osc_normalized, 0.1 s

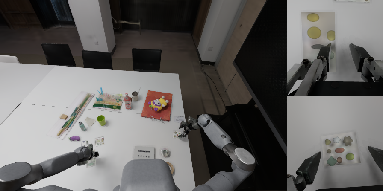R 560 -322 33, 15 48 -87, 95 -30 0, 88. L 369 391 43, 33 4 -94, 23 -97 4, 34. Camera -48 10 1161, 69 -1 -72, -2 -100 0

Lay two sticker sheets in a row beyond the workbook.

[0.000, 0.000, 0.000, 0.000, 0.000, 0.000, -1.00, 0.002, 0.016, -0.009, 0.017, -0.003, 0.009, 0.23]
